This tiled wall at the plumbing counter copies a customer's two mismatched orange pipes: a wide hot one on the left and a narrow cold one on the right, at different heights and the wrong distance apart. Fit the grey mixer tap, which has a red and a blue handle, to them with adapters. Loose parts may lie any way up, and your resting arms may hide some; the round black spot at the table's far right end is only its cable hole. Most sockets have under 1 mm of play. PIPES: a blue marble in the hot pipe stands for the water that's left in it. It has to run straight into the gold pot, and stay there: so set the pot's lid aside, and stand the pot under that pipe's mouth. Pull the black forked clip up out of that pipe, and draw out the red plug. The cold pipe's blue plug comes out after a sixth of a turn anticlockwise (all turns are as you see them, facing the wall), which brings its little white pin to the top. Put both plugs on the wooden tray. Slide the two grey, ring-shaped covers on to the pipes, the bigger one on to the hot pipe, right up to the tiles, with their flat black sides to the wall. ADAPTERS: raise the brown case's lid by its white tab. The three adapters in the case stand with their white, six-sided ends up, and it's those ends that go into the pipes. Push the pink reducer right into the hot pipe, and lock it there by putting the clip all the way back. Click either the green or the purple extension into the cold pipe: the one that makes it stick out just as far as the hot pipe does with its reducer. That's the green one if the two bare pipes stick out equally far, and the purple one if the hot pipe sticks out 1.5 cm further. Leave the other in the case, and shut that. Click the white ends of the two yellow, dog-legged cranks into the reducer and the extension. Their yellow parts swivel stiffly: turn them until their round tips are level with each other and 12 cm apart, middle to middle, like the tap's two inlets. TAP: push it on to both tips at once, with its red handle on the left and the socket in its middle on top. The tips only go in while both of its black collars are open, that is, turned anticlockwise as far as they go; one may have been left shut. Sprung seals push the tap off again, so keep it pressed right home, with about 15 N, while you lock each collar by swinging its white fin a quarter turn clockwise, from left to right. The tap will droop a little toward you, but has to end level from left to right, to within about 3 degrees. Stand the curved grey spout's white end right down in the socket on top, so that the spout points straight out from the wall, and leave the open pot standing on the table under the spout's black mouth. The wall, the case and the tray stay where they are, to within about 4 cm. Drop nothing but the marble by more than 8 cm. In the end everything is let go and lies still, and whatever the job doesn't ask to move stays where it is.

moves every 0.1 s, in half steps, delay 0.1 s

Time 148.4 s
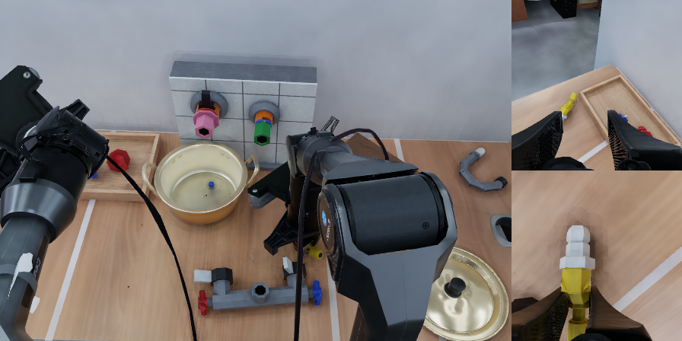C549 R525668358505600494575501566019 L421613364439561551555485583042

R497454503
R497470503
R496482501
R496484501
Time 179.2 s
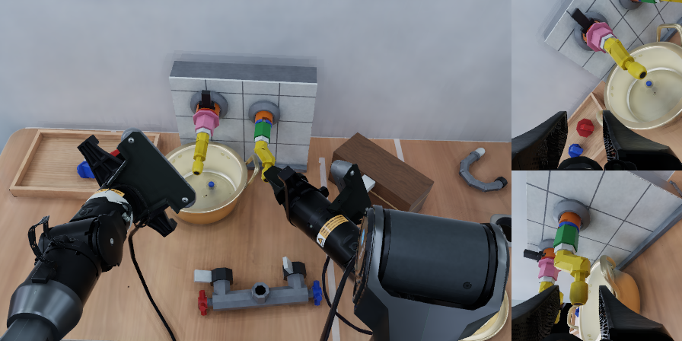C549 R510646372446518582536593503035 L462627364505545589562568462033

R487500510504500504500
R486500511
R486500514
R487496515
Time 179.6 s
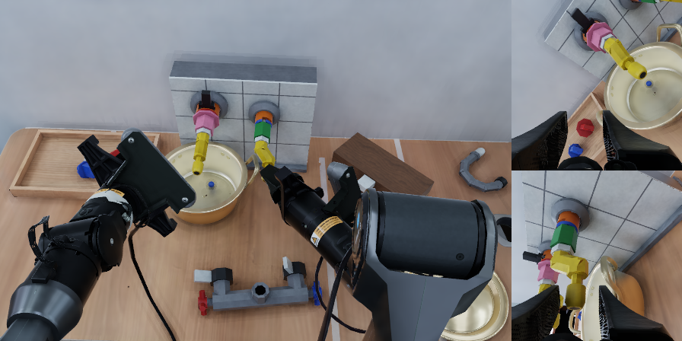C549 R508647373446517583534594503035 L462627364505545589562568462033

R491492514
R493492510
R496494507503498500464
R494496506503498500464
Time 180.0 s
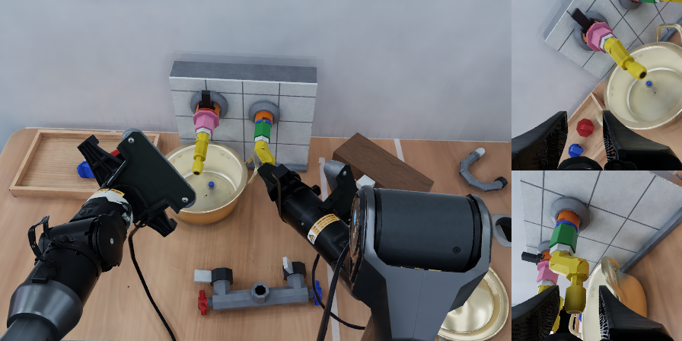C549 R508646374446516583534594504021 L462627364505545589562568462033

R496496504503498500480
R496498504501498499483
R497498506501498499483
R497498506501498499483
R497498506
R497498506
R497498506
R496498504
R496498504
R496498504
R497498506
R497498506
R500498503500500486490
R504496501497502472490
